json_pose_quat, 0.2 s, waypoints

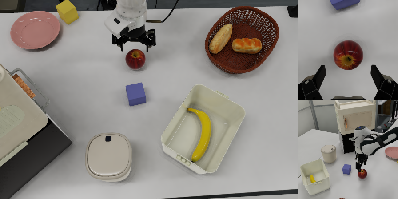R 518 39 99, -2 1 -100, -2 -100 -1, 88. Camera 1068 88 858, -42 1 -91, -2 100 2
{"arm": {"position": [0.518, 0.039, 0.099], "rotation": [0.004, -1.000, 0.011, 0.009], "gripper": 0.088}}

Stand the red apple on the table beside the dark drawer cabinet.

{"arm": {"position": [0.520, 0.038, 0.089], "rotation": [0.000, -1.000, -0.002, 0.001]}}
